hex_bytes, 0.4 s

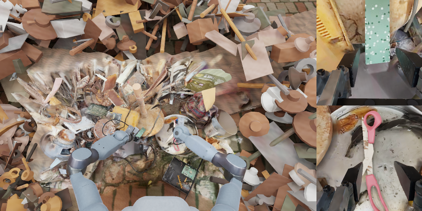R 146 1396 542, 4 91 42, 99 1 -11, 45. L -169 1471 515, 26 90 35, 81 0 -59, 49. Camera 1551, 0 88 47, 100 0 0

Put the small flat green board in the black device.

8008008008008008008C98008028728008008008D4
